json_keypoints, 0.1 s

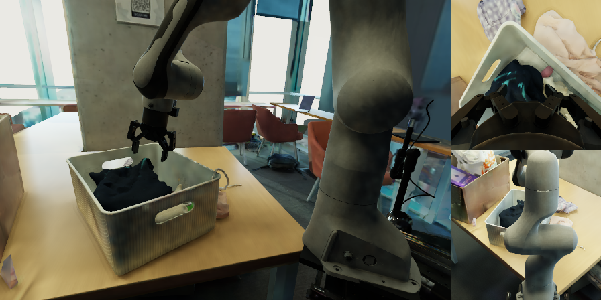R 561 11 162, 20 7 -98, -91 -37 -21, 85. Camera 17 513 415, 45 -84 -30, -87 -49 5
{"arm": {"points": [537.2, 2.1, 279.1, 608.3, 30.2, 172.7, 513.1, -8.3, 150.8]}}

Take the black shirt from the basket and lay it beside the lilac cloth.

{"arm": {"points": [539.3, 2.2, 262.5, 610.5, 30.7, 156.3, 515.4, -7.9, 134.2]}}
